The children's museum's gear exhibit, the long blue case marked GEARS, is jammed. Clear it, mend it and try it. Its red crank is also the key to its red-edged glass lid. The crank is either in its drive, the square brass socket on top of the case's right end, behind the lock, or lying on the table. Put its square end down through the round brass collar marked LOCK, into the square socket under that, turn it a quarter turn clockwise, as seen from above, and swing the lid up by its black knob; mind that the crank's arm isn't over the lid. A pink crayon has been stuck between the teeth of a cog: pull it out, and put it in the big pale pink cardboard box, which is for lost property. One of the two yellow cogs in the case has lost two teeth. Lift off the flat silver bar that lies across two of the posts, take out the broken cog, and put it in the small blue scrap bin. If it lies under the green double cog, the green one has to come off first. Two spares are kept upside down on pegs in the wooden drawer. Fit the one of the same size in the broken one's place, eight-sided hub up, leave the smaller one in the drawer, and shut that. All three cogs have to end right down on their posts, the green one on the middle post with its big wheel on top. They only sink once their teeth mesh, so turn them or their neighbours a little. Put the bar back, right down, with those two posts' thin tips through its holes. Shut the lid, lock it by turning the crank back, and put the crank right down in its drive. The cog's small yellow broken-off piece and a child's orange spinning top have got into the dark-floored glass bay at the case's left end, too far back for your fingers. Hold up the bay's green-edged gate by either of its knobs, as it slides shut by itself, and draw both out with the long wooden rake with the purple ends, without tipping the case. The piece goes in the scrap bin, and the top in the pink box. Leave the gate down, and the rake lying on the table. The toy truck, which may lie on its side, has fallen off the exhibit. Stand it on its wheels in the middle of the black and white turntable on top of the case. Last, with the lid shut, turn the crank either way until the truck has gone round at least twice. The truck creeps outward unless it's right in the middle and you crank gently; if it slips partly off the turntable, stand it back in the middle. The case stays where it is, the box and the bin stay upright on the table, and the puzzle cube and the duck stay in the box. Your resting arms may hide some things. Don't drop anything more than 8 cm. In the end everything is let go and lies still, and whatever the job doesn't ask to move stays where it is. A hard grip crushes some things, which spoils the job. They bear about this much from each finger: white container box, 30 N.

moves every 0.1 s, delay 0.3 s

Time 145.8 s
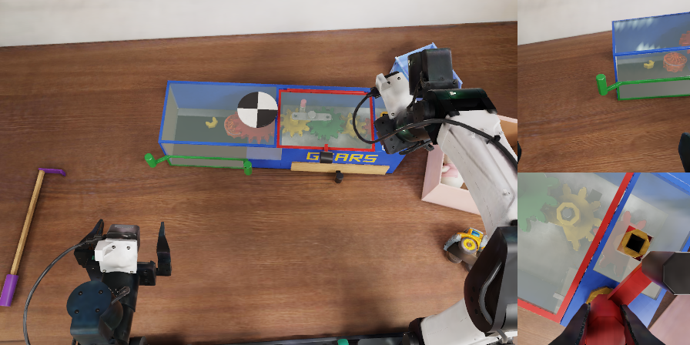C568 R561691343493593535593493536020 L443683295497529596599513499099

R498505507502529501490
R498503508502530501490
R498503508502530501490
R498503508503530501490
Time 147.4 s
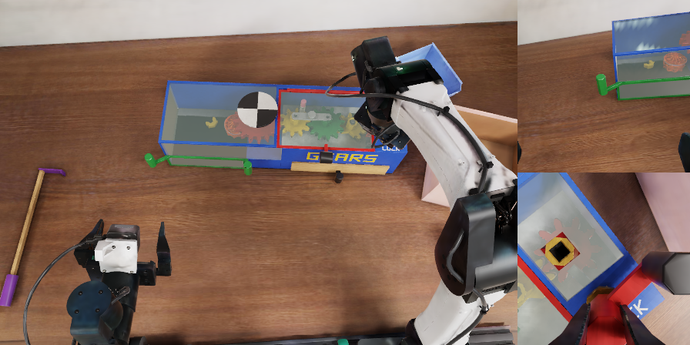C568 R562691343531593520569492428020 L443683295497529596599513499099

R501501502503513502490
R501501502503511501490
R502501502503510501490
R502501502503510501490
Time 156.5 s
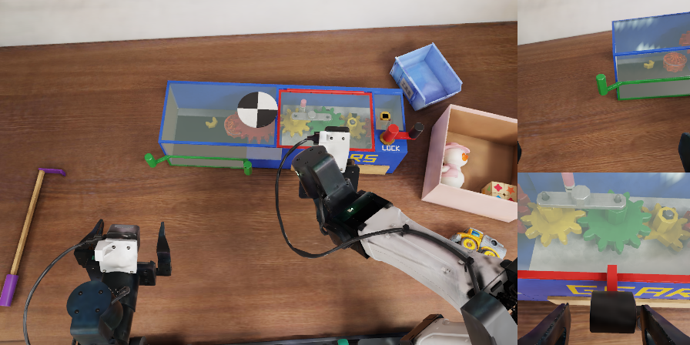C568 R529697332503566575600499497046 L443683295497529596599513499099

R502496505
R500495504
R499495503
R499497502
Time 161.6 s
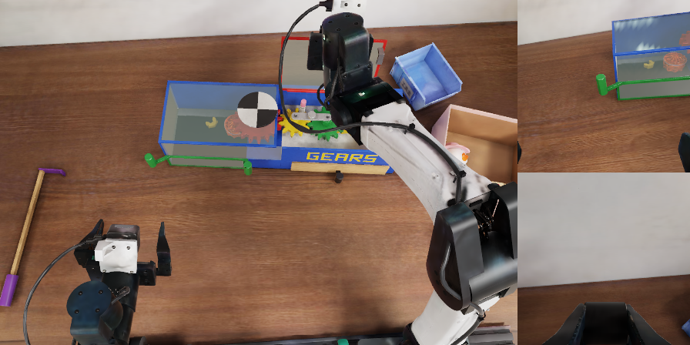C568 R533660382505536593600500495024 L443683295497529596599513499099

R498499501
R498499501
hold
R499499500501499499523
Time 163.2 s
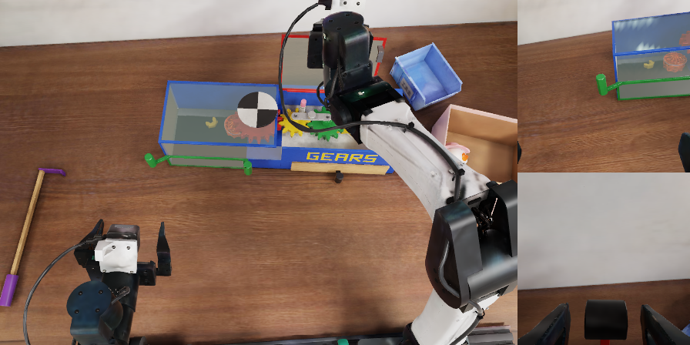C568 R533659383505535594600499495046 L443683295497529596599513499099

R496498472499501501500
R497496462
R497487460501501501500
R500488464499502500500
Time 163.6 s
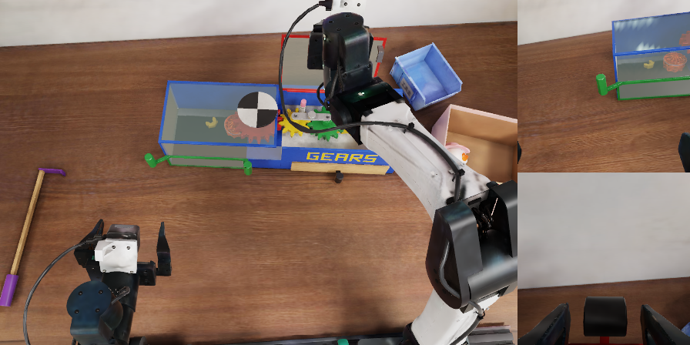C568 R533662380505537593600499495046 L443683295497529596599513499099

R501496468496502500500
R493511478490501501486
R486522487484499502486
R485523491482499503493
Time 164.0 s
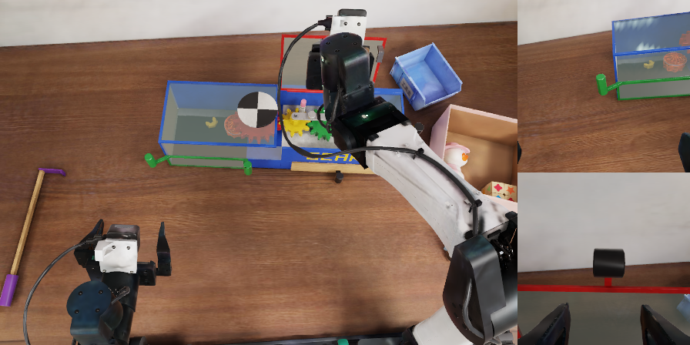C568 R532659371504539592600500496046 L443683295497529596599513499099

R484520495484500505500
R485525492482500505500
R484528491481500504500
R484527492481500505500
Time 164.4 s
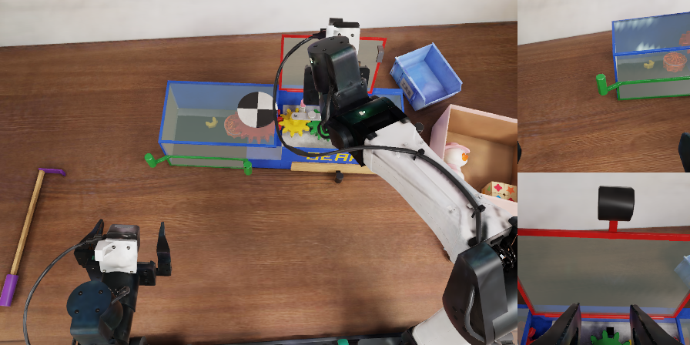C568 R531667364505557582600497496032 L443683295497529596599513499099

R483526492482500505500
R485517496489500504500
R488516497490500504500
R491516496489500503500
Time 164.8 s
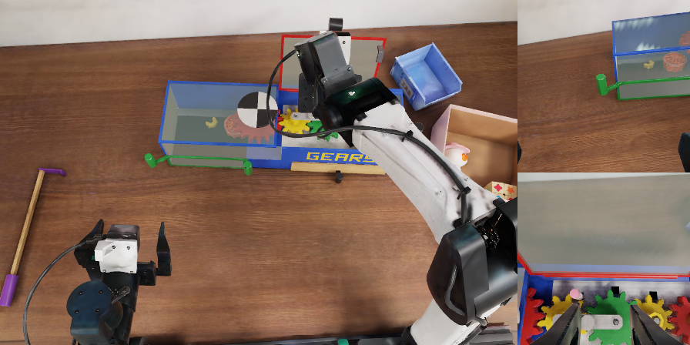C568 R528678359505578563600497495032 L443683295497529596599513499099

R493517497489500503500
R494515499492500502500
R495512500493500502500
R495510501494500501500
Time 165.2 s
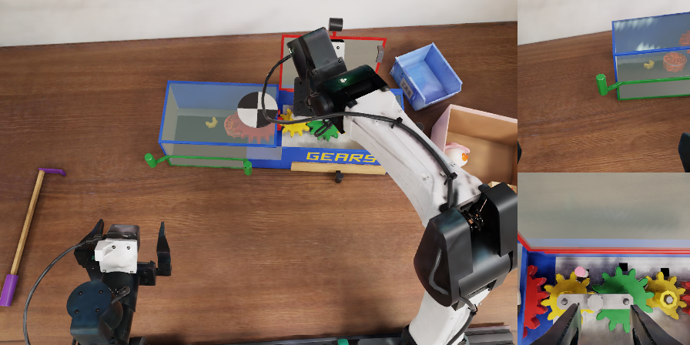C568 R526683357504585552600499494032 L443683295497529596599513499099

R495511502494499501500
R496512502494499501500
R497513502493499501500
R498511502494499501500
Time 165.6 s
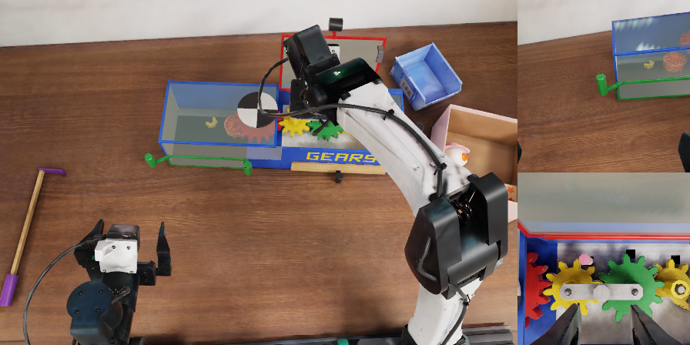C568 R525686356503589545600499495032 L443683295497529596599513499099

R499508503497500501500
R501506503
R501504503
R502504504
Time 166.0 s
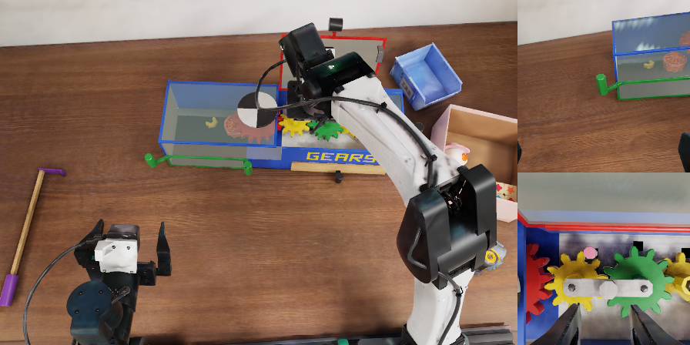C568 R524688356502592540600500496032 L443683295497529596599513499099

R502504504
R502504504
R502503503
R501502502
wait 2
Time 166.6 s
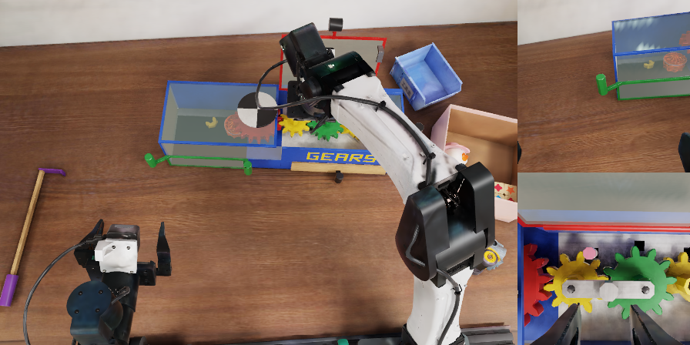C568 R524689356502592539600500495032 L443683295497529596599513499099

hold
R501507501500499499500
R502514501499498499500
R504519498498498498500
R505523494496497497500
R505524492495497497500
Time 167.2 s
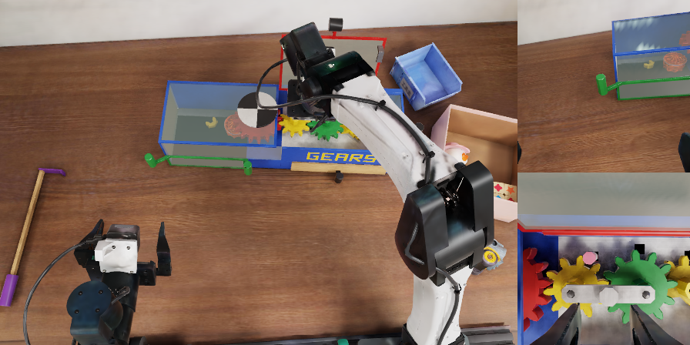C568 R524689358501591541600501495032 L443683295497529596599513499099

R504522492496498498500
R504520492496498498500
R503520491496499498500
R503516492497499498500
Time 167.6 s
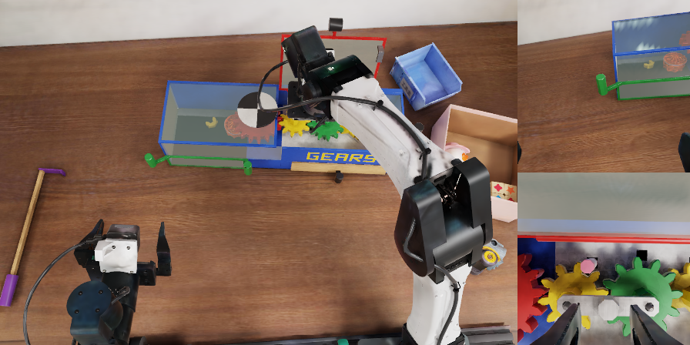C568 R524693359501591541600501496032 L443683295497529596599513499099

R503515494497500499500
R502513495498501499500
R502512495
R502512493
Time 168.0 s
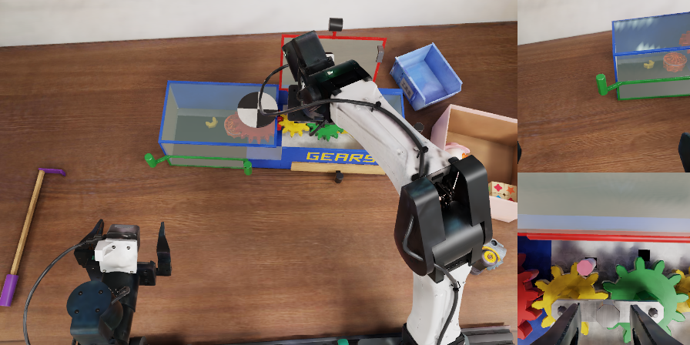C568 R524696358501591541600501496032 L443683295497529596599513499099

R503512492497500499500
R503511492497500499500
R503511492497500499500
R503510492497500499500
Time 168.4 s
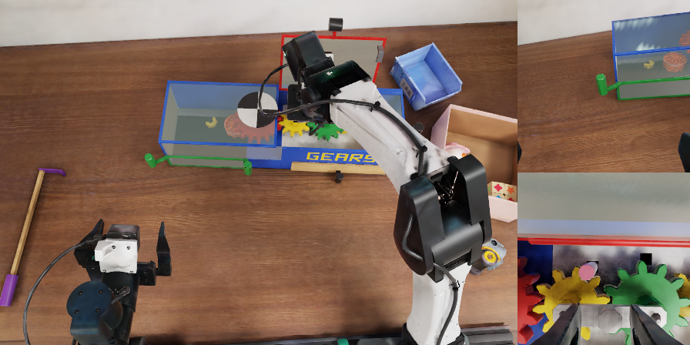C568 R524696359500591542600501496032 L443683295497529596599513499099

R502507494
R501503497
hold
hold
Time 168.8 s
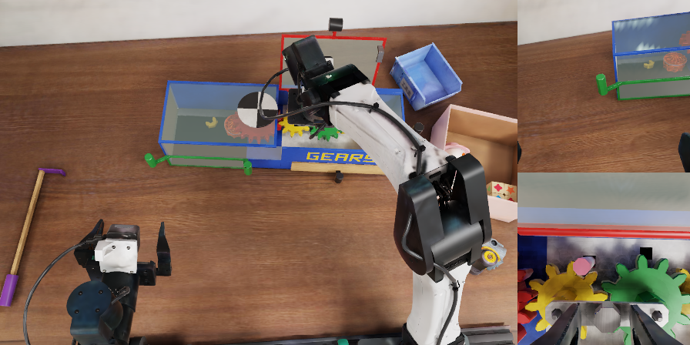C568 R525698358501592539600500496032 L443683295497529596599513499099

R500500499500500500474
R500500499500500500474
R501500498499500500491
R500500498499500500492
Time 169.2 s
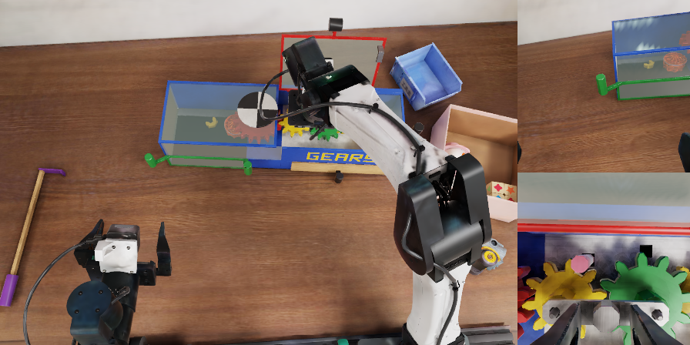C568 R525698358501592540600500496024 L443683295497529596599513499099

R500500498499500500492
R500500499499500500493
hold
hold
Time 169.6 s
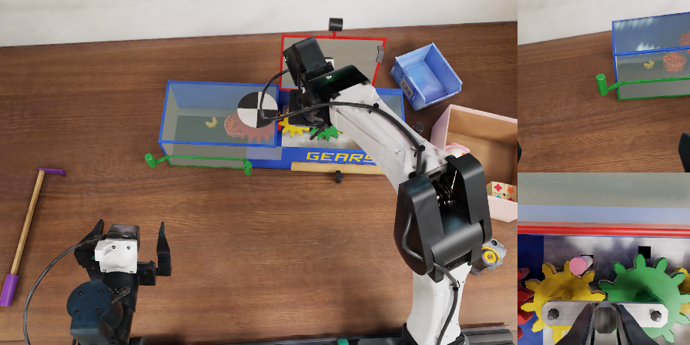C568 R525698358502592540600500496015 L443683295497529596599513499099

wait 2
R499480502503500501490
R498461503505500502490
R498454504506500502490
R498452503506500502490
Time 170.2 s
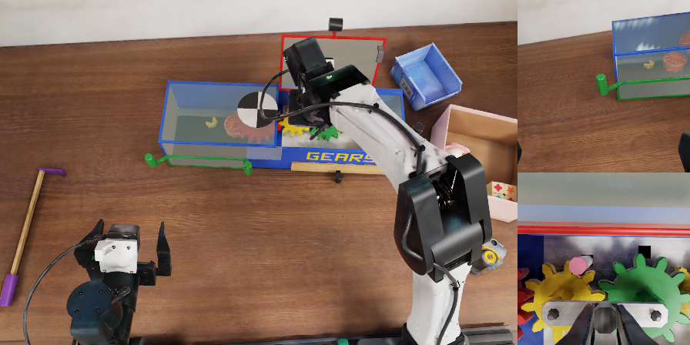C568 R525698358502592540600500496015 L443683295497529596599513499099

R497453507507500502490
R496451509508500503490
R486460506508501501490
R477470501507501500490
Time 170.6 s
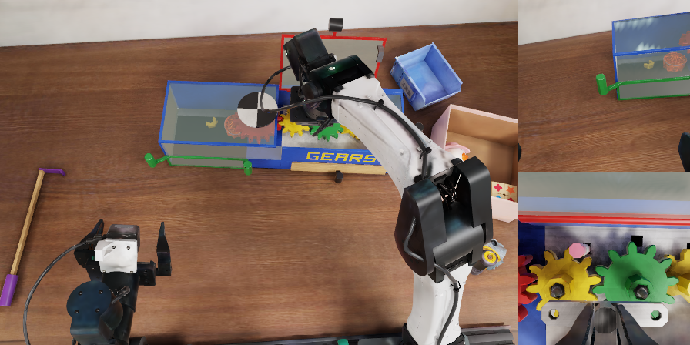C568 R526693355503593536600499496015 L443683295497529596599513499099

R466478497507502500490
R456484493506501500490
R454489492505502500490
R467493496505502500490
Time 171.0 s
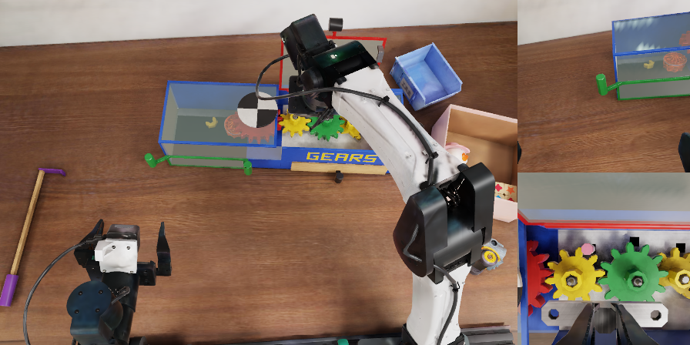C568 R522684354502593537600499496015 L443683295497529596599513499099

R468494497505503500490
R466492495506503500490
R458492493506503500490
R465492494505502500490
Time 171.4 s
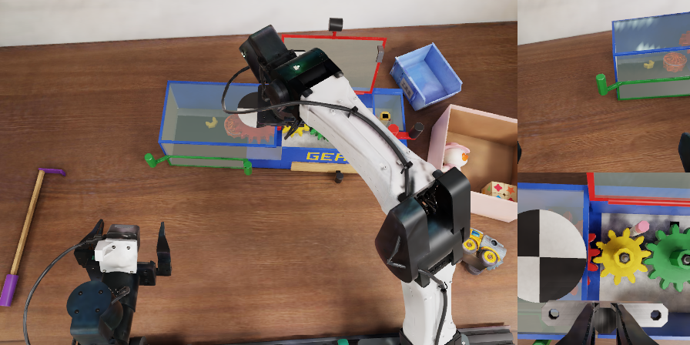C568 R510684350502593537600499497015 L443683295497529596599513499099

R467497496505503501490
R470501498505503501490
R470503497505502501490
R479508499504501500490
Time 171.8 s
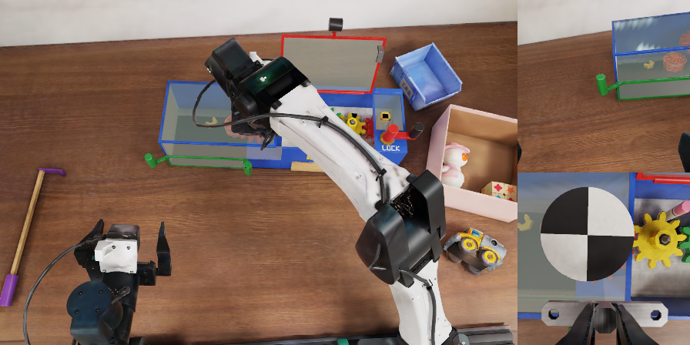C568 R499684345502593537600499496015 L443683295497529596599513499099

R489510503504501500490
R495511507504501500490
R499513504
R500511504
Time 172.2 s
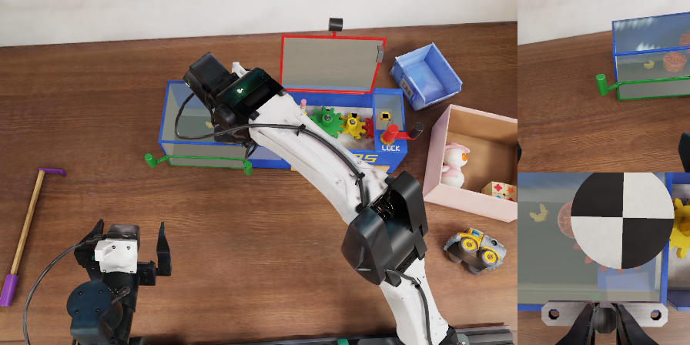C568 R492687343501593537600500496015 L443683295497529596599513499099

R500509504
R500507504
R500506504502500500490
R500505504
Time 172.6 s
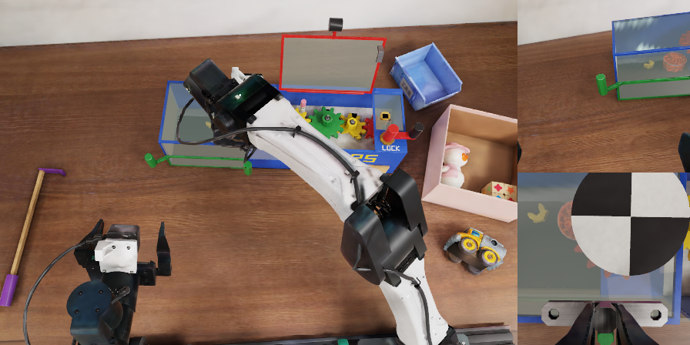C568 R492692343502593537600500495015 L443683295497529596599513499099

R498503504
R498501504
R499500503
R499500503
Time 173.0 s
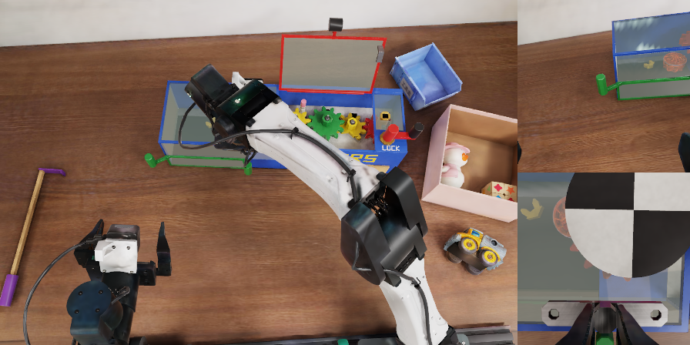C568 R492694343502593537600500495015 L443683295497529596599513499099

R499500503
R499500503
R500500502
hold
hold
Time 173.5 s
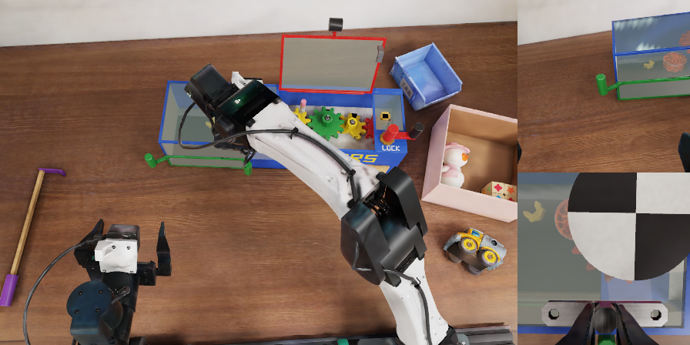C568 R492694344501592538600500495015 L443683295497529596599513499099

hold
R500501500500500499518
R500501500500500499518
R500500500501500499513
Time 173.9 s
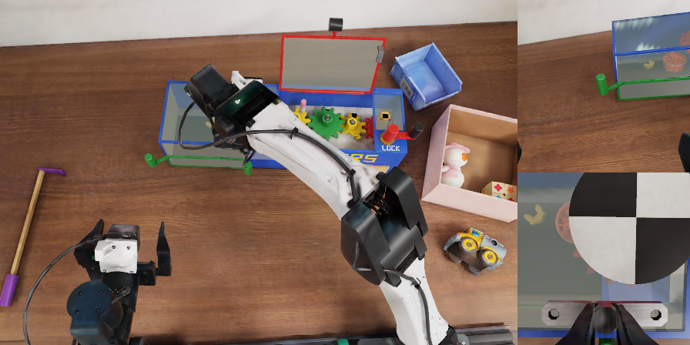C568 R492694344501592539600500495015 L443683295497529596599513499099

hold
hold
hold
hold
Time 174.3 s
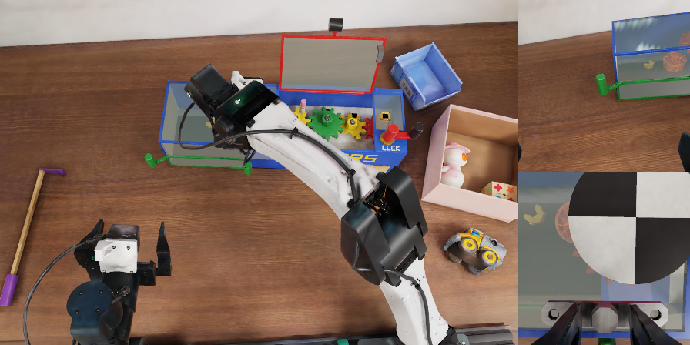C568 R492694344502592539600500495032 L443683295497529596599513499099

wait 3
R500497501499500499500
R500493501498500498500
R498482502
R494472506
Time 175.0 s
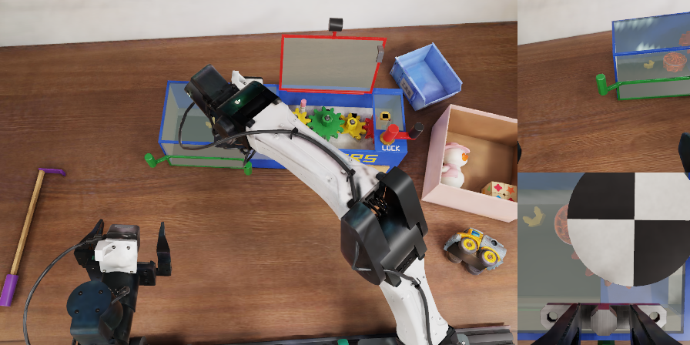C568 R492694344502592539600500495032 L443683295497529596599513499099

R507462514505500503500
R521458522510500504500
R533465524512499502492
R542464526514499502492
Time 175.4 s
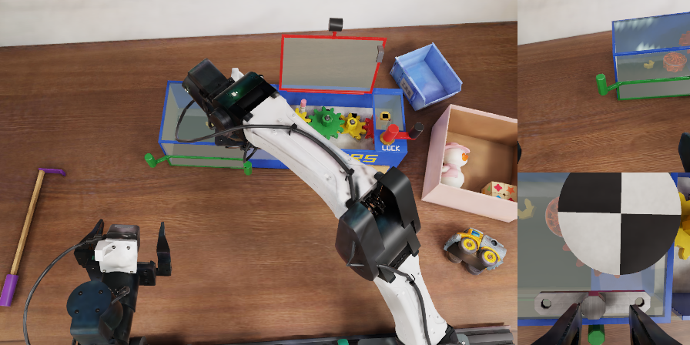C568 R493689344506593536600496495032 L443683295497529596599513499099

R541465522515499501500
R538479519514498500500
R535491516513497499500
R532498513511497498500
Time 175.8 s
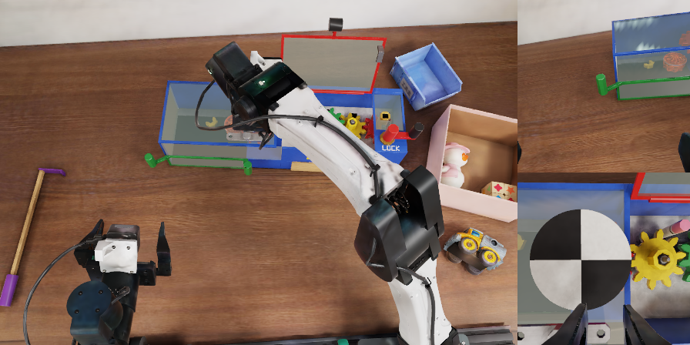C568 R503686351505589545600498493024 L443683295497529596599513499099

R524496509508497498500
R517493508508498499500
R512490508509498501500
R511489507509498502500
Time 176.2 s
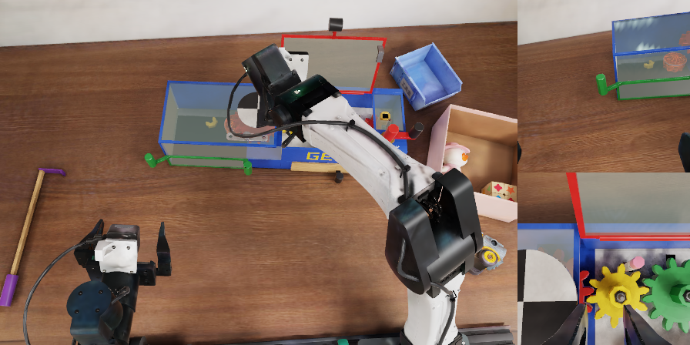C568 R514689357505583555600498493024 L443683295497529596599513499099

R510488506508498502500
R508486506507499502500
R506485506507499502500
R506485506507499502500
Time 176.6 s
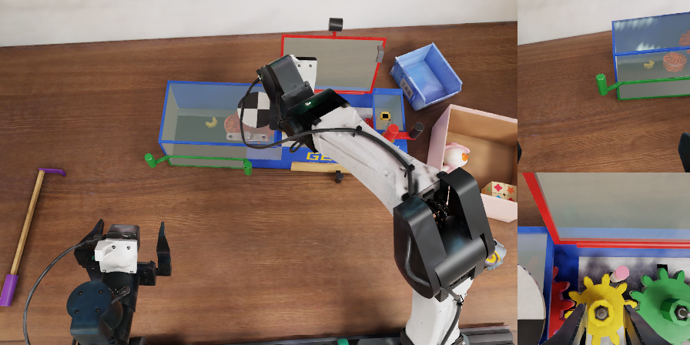C568 R518693359505580560600497495024 L443683295497529596599513499099

R506485506507499502500
R506485506507499502500
R504482506506499502500
R503480505505499502500
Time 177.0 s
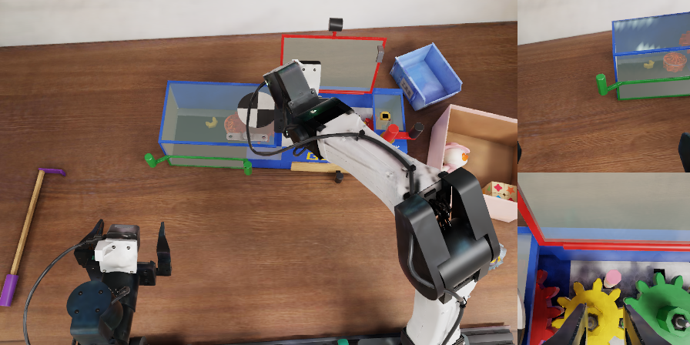C568 R519696360505578563600498495024 L443683295497529596599513499099

R501479504504499502500
R501479504504500502500
R500479504504500502500
R500479504504500503500
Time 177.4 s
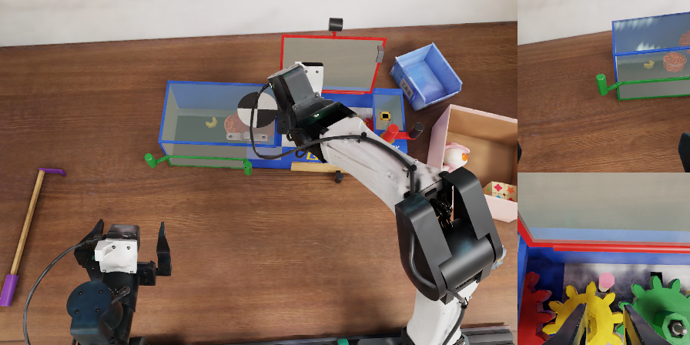C568 R521697360505577564600497496024 L443683295497529596599513499099

R500481504504500502500
R500486504503500502500
R499492503
R498496503
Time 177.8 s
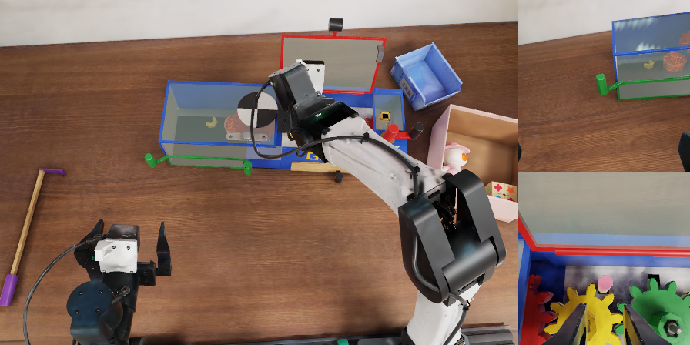C568 R521694360504576565600498495024 L443683295497529596599513499099

R498496502
R498497502
R498499501
R498499501
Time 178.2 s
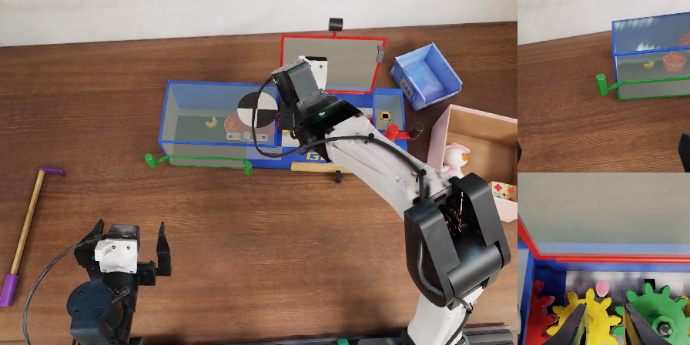C568 R521692361504574567600499495024 L443683295497529596599513499099

hold
hold
R499502499
R499502499
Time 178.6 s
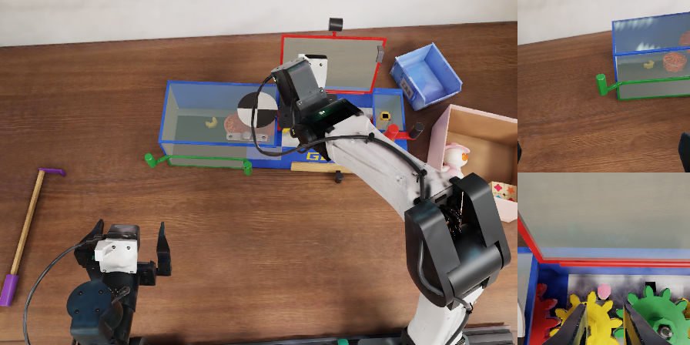C568 R521691361504574567600500495024 L443683295497529596599513499099

R500502499
hold
R500502499
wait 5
R499512501498499500500
R498521503497499500500
R497527504496498500500
R498532503495498499500
R499532505495499498500
R500528507497499499500
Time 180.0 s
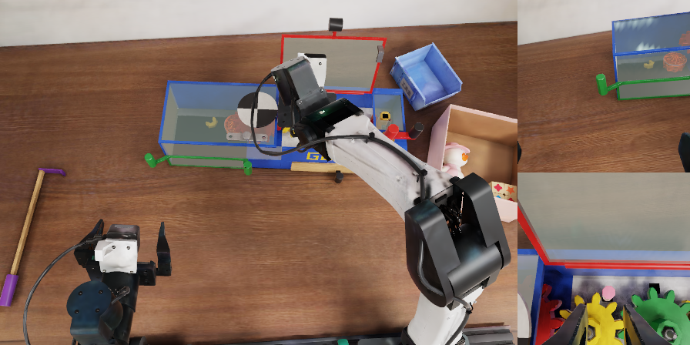C568 R520692362501574567600502496024 L443683295497529596599513499099

R500523509
R500520509
R502516508499500498500
R503512510501501498500
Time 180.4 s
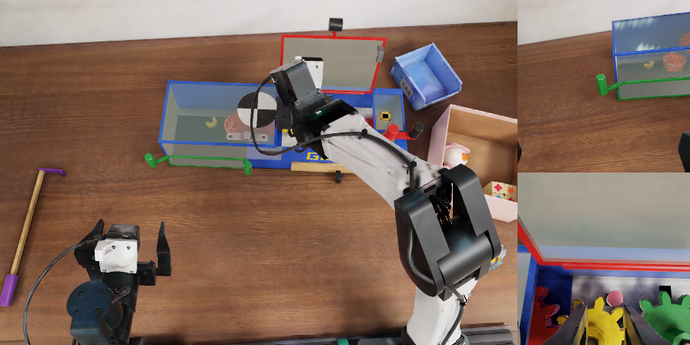C568 R519697363501575566600502497024 L443683295497529596599513499099

R505508511502502498500
R505509508
R505510506
R503510505
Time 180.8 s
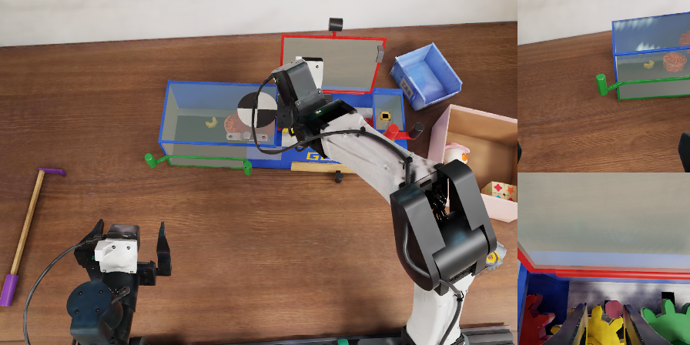C568 R520698365501575566600502497024 L443683295497529596599513499099

R503510505
R503510505
R503510505
R503509504
R502504503
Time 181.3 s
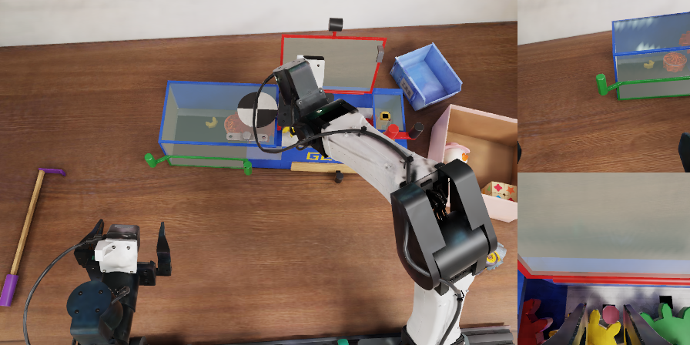C568 R520698366501574567600502496024 L443683295497529596599513499099

R501502501
hold
hold
hold
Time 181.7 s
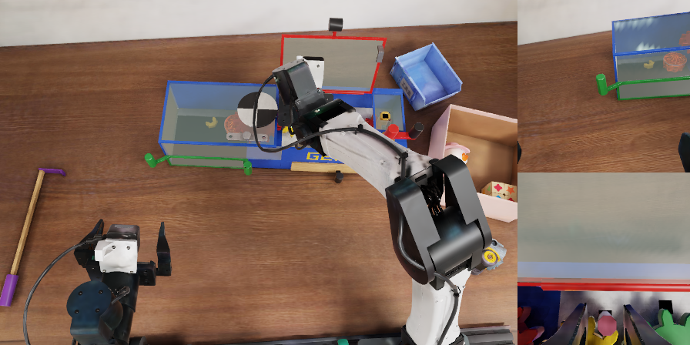C568 R521700367503574567600500495024 L443683295497529596599513499099

R500501500500500500482
R500501500500500500482
R500501499500500500494
hold
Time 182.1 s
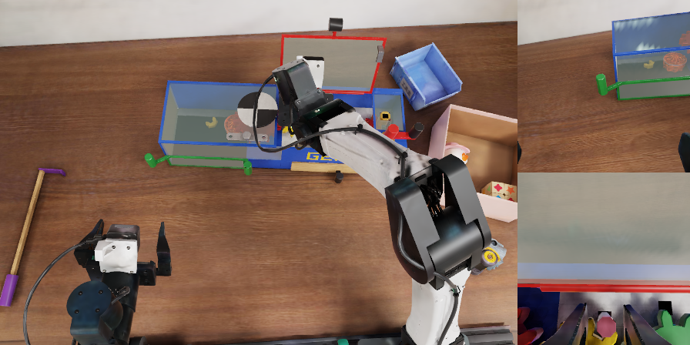C568 R521700367503574567600500495012 L443683295497529596599513499099

hold
hold
hold
hold
hold
R500502499
R500501499
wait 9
R500489497
R500477495501500501491
R500470494
R499463496
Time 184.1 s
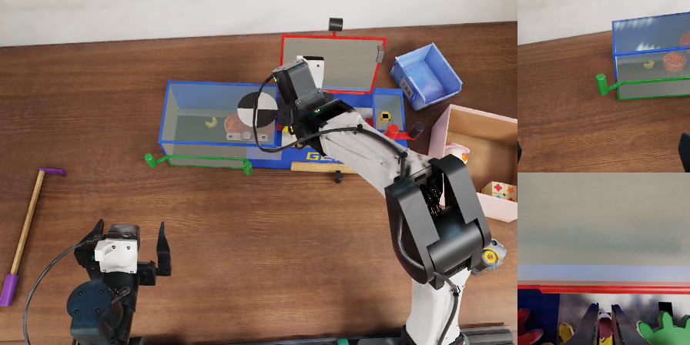C568 R521700367504574567600500495010 L443683295497529596599513499099

R498458495
R498454495503500502491
R497446493504500502491
R494441495506501502491
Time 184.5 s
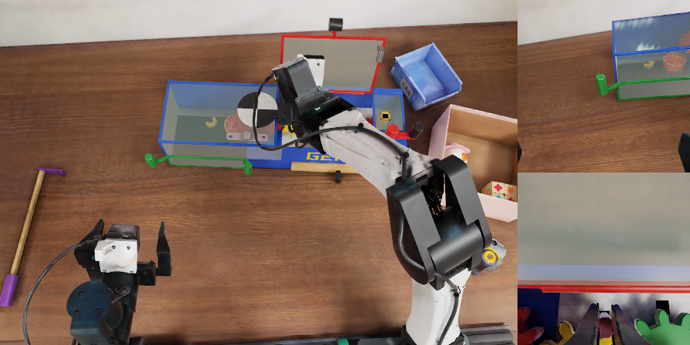C568 R521698367504575566600499495010 L443683295497529596599513499099

R492432496507501503491
R491424495508500504491
R504430496506500506491
R520439496504501506491
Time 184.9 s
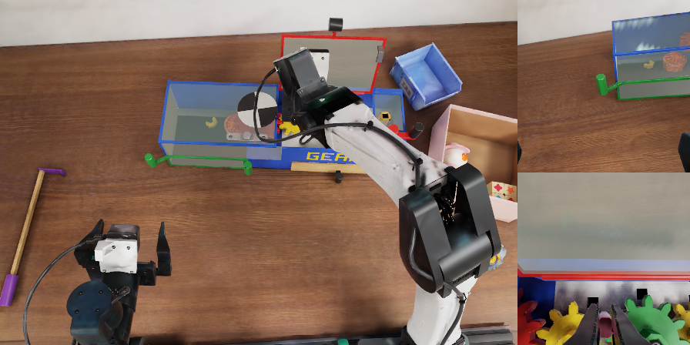C568 R523690363508577563600495494010 L443683295497529596599513499099

R526450495502501506491
R533456496501502506491
R534458493500502506491
R534457491500501506491
